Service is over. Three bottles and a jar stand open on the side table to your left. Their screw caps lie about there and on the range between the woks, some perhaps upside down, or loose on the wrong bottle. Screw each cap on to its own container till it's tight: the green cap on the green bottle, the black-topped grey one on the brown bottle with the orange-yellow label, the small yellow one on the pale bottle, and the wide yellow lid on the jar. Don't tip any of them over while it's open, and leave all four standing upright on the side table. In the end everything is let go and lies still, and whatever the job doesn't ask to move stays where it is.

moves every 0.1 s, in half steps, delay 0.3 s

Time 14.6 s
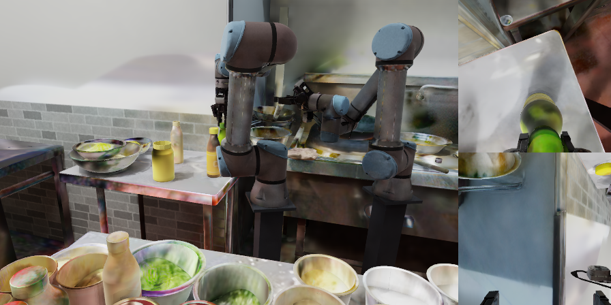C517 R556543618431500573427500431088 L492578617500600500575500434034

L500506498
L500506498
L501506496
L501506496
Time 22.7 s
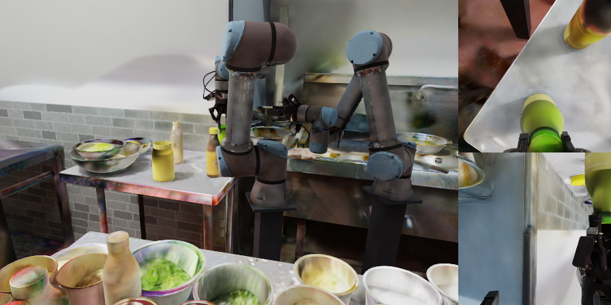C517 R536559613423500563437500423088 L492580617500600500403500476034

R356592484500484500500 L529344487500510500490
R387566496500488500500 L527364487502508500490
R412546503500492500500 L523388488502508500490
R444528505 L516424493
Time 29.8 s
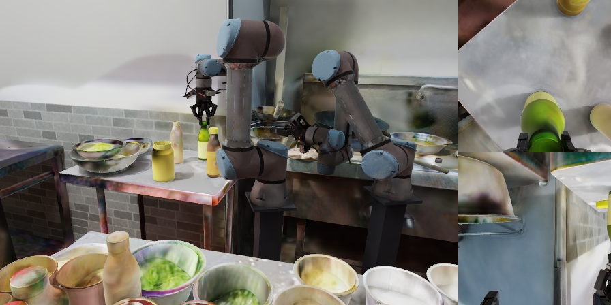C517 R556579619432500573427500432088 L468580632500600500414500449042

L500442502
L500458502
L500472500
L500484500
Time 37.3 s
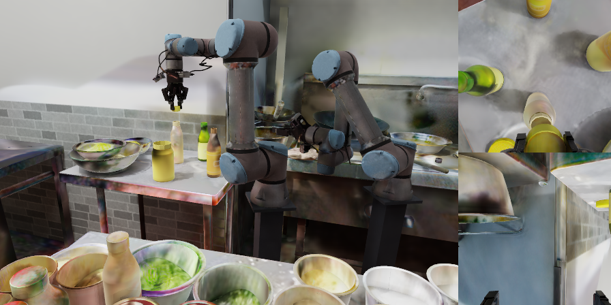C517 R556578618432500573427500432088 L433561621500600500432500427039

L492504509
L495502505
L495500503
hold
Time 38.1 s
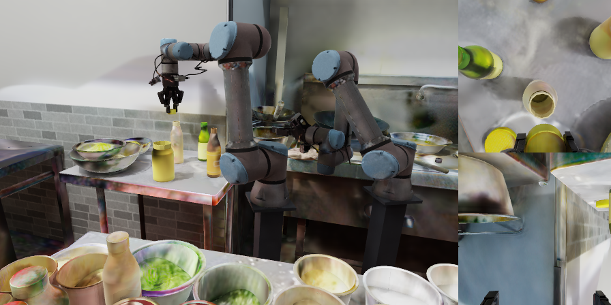C517 R556578618432500573427500432088 L430563624500600500433500426039

hold
L512508490
L522516482
L534530470
L544540462
L537546467
L530548473
L520546483
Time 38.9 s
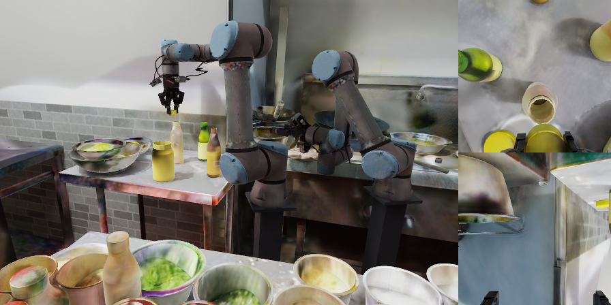C517 R556578618432500573427500432088 L431565622500600500433500426039

L512542490
L507534495
L505528497
L504522499
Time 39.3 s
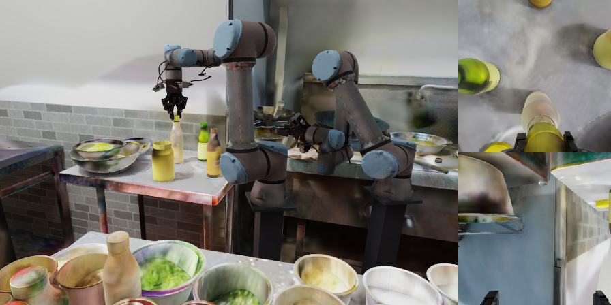C517 R556578618432500573427500432088 L435571619500600500433500426039

L502518498
L502514498
L502510498
L502508498
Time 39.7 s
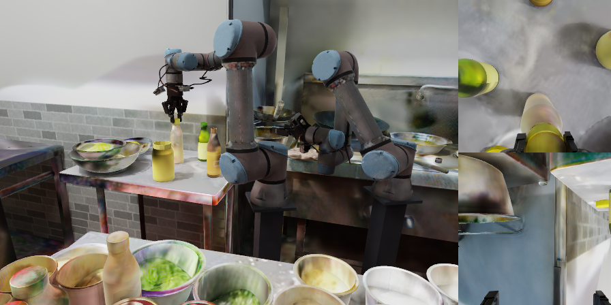C517 R556578618432500573427500432088 L435574619500600500433500426039

L502506498
L502506498
L502506498
L502506498
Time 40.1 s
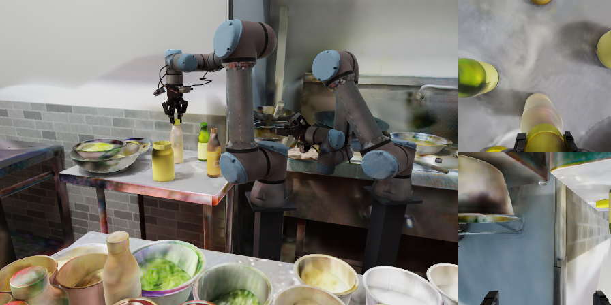C517 R556578618432500573427500432088 L435575619500600500433500426039

L502506498
L502506498
L502506498
L502506498
L502506498
L502506498
L502500498498504500490
L502494498498508500490
L503492496498536500490
L502492498500564500490
L502494498500586500490
L502498500500602500490
L502500500500582500490
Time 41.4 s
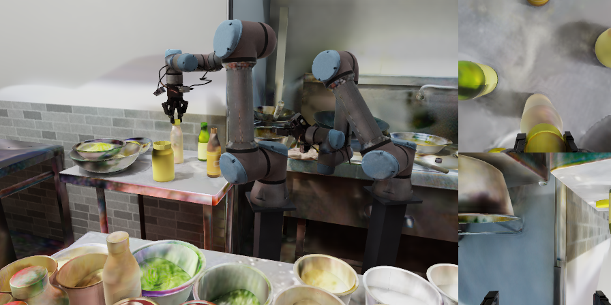C517 R556578618432500573427500432088 L436575619500600500429500430039

L502504500500558500490
L500508500500534500490
L500512500500516500490
L502512498500508500490
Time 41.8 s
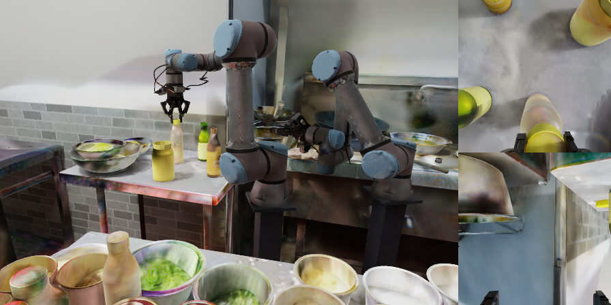C517 R556578618432500573427500432088 L436575619500600500409500460039

L502510498
L502508498
L502506498
L502504498
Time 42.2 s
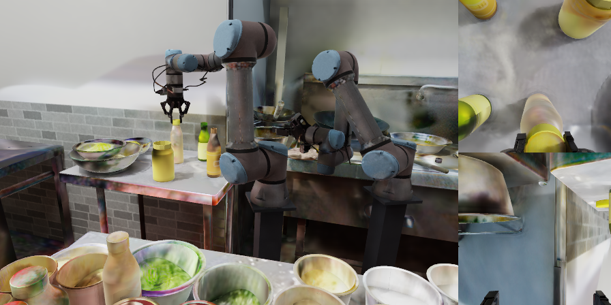C517 R556578618432500573427500432088 L436575619500600500405500469039

L502504498
hold
hold
hold
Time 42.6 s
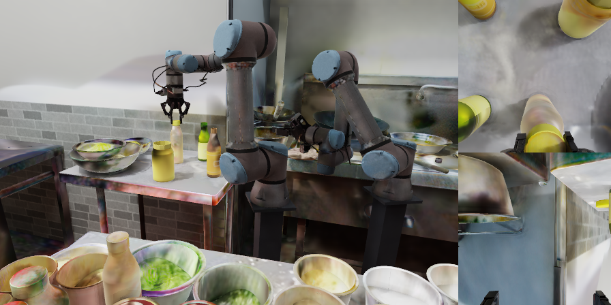C517 R556578618432500573427500432088 L436576619500600500405500470039

hold
hold
hold
L498500500500518500490
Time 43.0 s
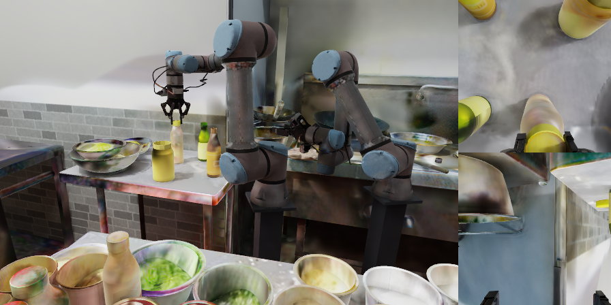C517 R556578618432500573427500432088 L436576619500600500405500470039

L498502500500536500490
L498502500500552500490
L500502500500564500490
L500502500500568500490
L500504500500568500490
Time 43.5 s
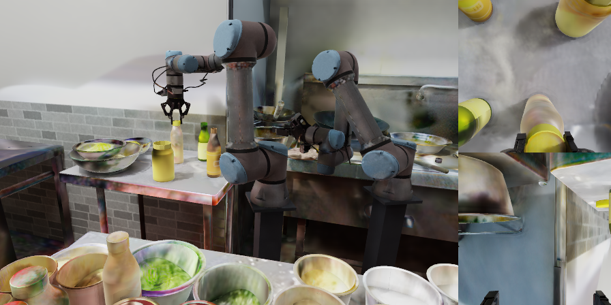C517 R556578618432500573427500432088 L436576619500600500403500476039

L500502500500562500490
L500502500500558500490
L500502500500552500490
L500502500500550500490
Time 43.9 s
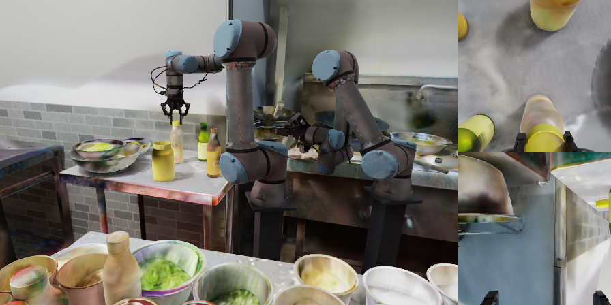C517 R556578618432500573427500432088 L436576619500600500400500503039

L500502500500548500490
L500502500500548500490
L500502500500548500490
L500502498500548500490
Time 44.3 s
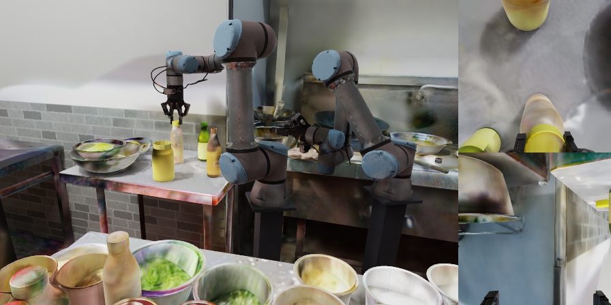C517 R556578618432500573427500432088 L436577619500600500403500526039

L500500498500548500490
L500500498500548500490
R487496493500496500500 L500500498500546500490
R476490489500494500500 L500500500500546500490
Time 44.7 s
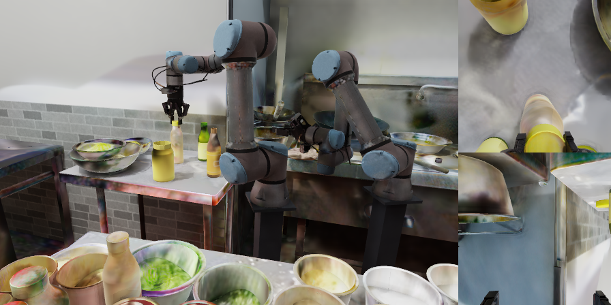C517 R556578618432500573427500432088 L436577619500600500410500545039

R438474471500486500500 L505486497500536500490
R405458457500478500500 L509470496500526500490
R368444443500472500500 L534434484500518500490
R344434432500468500500 L556400476500514500490
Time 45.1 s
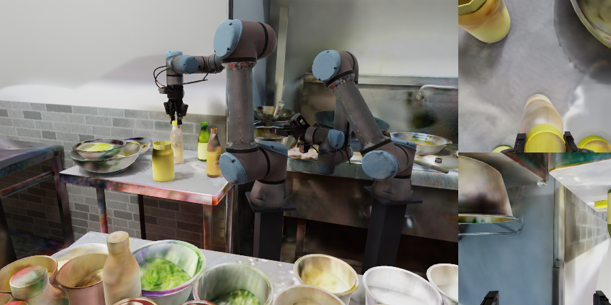C517 R555578618431500572428500431088 L436577619500600500421500561039

R327426427500466500500 L585368464502514500490
R317422423500466500500 L609346454500516500490
R311420424500468500500 L625334445502520500490
R309420424500468502500 L636328439502522500490
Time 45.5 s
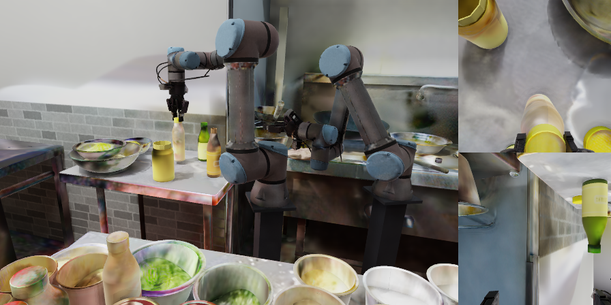C517 R541573612424501565435500424088 L439571617500600500427501568039

R308422429500472502500 L643328437502526500490
R307424433500474502500 L648330433502528500490
R323432447500478500500 L637344437500528500490
R337444460500482500500 L628358442500526500490
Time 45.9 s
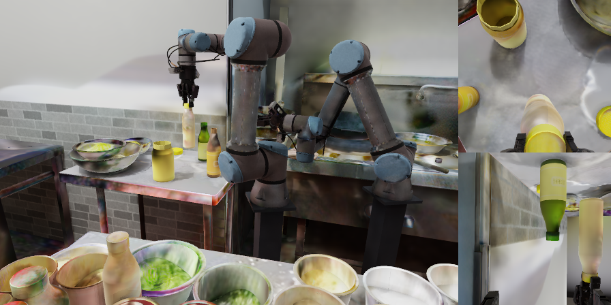C517 R515563602415501552448500415088 L456549610500600500433500575039

R372462475500486500500 L601388453500522500490
R402474489500490500500 L577412462502518500490
R438484496 L550442475502512500490
R462492499 L529464485502506500490
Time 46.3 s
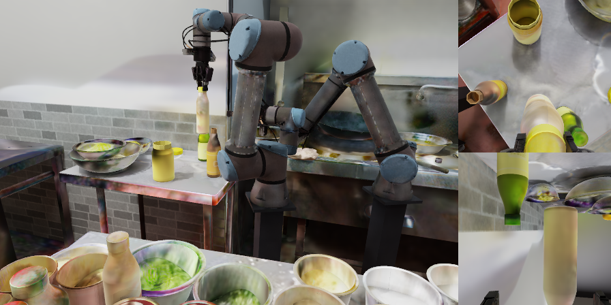C517 R497556597411500545455500411088 L470533604500600500441501581039

R480496500 L516480493
R490498498 L507488497
R494500499 L502492498
L502494500
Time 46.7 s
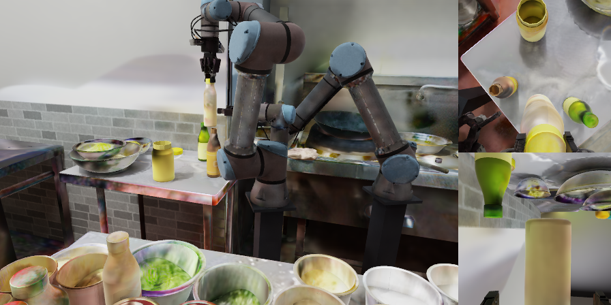C517 R487554596409500542458500409088 L478525600500600500446500584039

L500496500
hold
hold
hold
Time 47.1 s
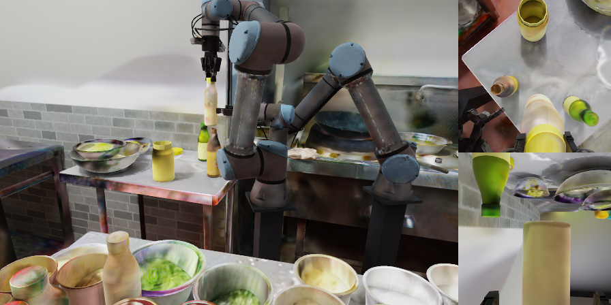C517 R487553596409500542458500409088 L478524600500600500446500584039

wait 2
R487500504
R474500509
R447500520
R424500532
R426500532
R433500532
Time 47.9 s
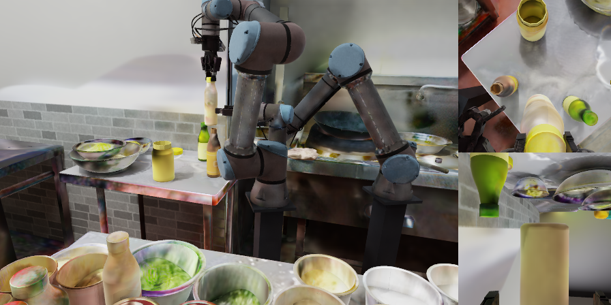C517 R485554596409500542458500409088 L478524600500600500446500584039

R453498521500502500460
R471498515500502500460
R484500507500502500460
R493500505
